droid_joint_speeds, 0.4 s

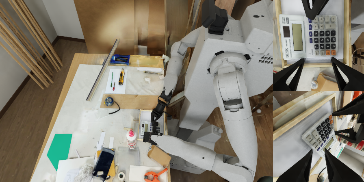R joints -29 -28 88 109 59 -17 41, 295 179 41, 27 61 -75, 27 69 67, 35. L joints -33 37 3 -117 -33 14 74, 279 297 25, 5 -36 -93, -100 -9 -2, 80. Camera 293 750 1195, 12 -57 -82, -98 -22 0

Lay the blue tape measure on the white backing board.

[-0.01, -0.02, -0.02, 0.05, -0.01, 0.00, 0.04, 0.61, -0.02, 0.00, 0.02, -0.05, 0.00, 0.02, 0.03, 0.11]
